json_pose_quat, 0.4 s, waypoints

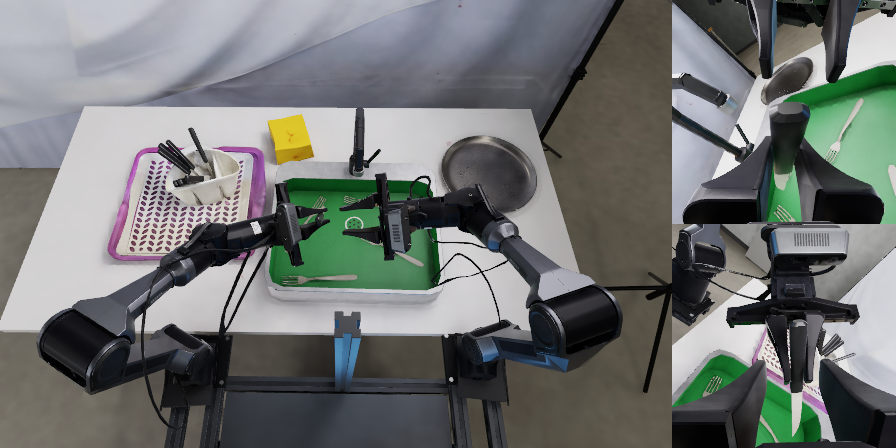R 207 -28 279, 7 96 -26, 78 11 61, 39. L 236 26 244, 42 -85 -32, -78 -16 -60, 16. Camera -170 3 974, 47 -1 -88, -2 -100 0
{"right": {"position": [0.207, -0.028, 0.279], "rotation": [0.237, -0.366, -0.706, -0.558], "gripper": 0.039}, "left": {"position": [0.236, 0.026, 0.244], "rotation": [0.122, 0.505, -0.636, 0.570], "gripper": 0.016}}

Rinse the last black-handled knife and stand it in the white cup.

{"right": {"position": [0.227, -0.070, 0.283], "rotation": [0.158, -0.423, -0.669, -0.591], "gripper": 0.040}, "left": {"position": [0.285, 0.075, 0.254], "rotation": [0.052, 0.600, -0.549, 0.580], "gripper": 0.000}}
